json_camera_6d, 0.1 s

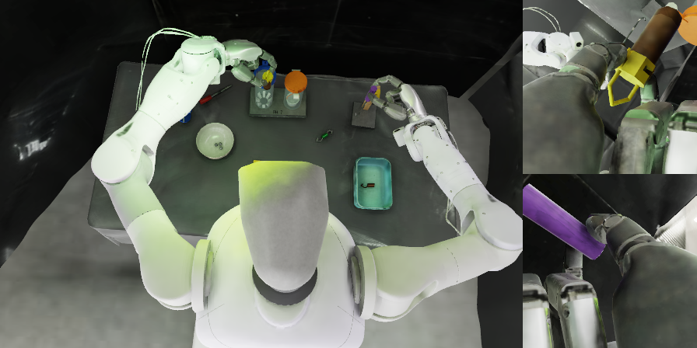R 320 -241 1155, -89 -28 35, -39 88 -28, 16, tips -44 -82 196, -43 -106 196, -25 -78 96, -5 -81 91, 14 -87 81. L 17 -272 1127, 55 47 69, 40 -87 27, 24, tips -45 78 195, -46 112 196, -26 76 99, -5 79 94, 13 84 83. Camera 1285, 1 -29 -96
{"right": {"position": [0.320, -0.241, 1.155], "rotation": [0.230, 0.388, 0.893, -0.389, 0.877, -0.281], "gripper": 0.016, "thumb": [-0.044, -0.082, 0.196], "index": [-0.043, -0.106, 0.196], "middle": [-0.025, -0.078, 0.096], "ring": [-0.005, -0.081, 0.091], "little": [0.014, -0.087, 0.081]}, "left": {"position": [0.017, -0.272, 1.127], "rotation": [-0.734, -0.127, 0.667, 0.400, -0.875, 0.273], "gripper": 0.024, "thumb": [-0.045, 0.078, 0.195], "index": [-0.046, 0.112, 0.196], "middle": [-0.026, 0.076, 0.099], "ring": [-0.005, 0.079, 0.094], "little": [0.013, 0.084, 0.083]}}

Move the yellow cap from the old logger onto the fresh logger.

{"right": {"position": [0.345, -0.233, 1.180], "rotation": [0.226, 0.414, 0.882, -0.466, 0.841, -0.275], "gripper": 0.000, "thumb": [-0.044, -0.082, 0.196], "index": [-0.043, -0.106, 0.196], "middle": [-0.025, -0.078, 0.096], "ring": [-0.005, -0.081, 0.091], "little": [0.014, -0.087, 0.081]}, "left": {"position": [0.017, -0.272, 1.127], "rotation": [-0.734, -0.128, 0.667, 0.401, -0.875, 0.273], "gripper": 0.000, "thumb": [-0.045, 0.078, 0.195], "index": [-0.046, 0.112, 0.196], "middle": [-0.026, 0.076, 0.099], "ring": [-0.005, 0.079, 0.094], "little": [0.013, 0.084, 0.083]}}
